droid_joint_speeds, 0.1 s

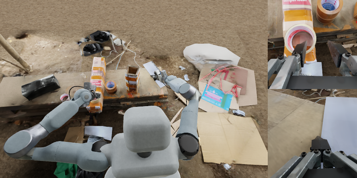R joints -157 -67 66 41 119 8 -24, 803 -192 8, 69 47 -56, 56 -83 0, 0. L joints -92 -16 125 -122 -137 39 -42, 481 299 214, 54 -7 -84, -12 -99 0, 42. Camera -139 46 1186, 56 -3 -83, -8 -100 -2

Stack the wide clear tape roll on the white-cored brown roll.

[-0.02, -0.01, -0.01, -0.09, -0.01, -0.02, -0.06, 1.00, -0.33, -0.09, 0.47, 0.01, 0.13, -0.08, 0.20, 0.58]
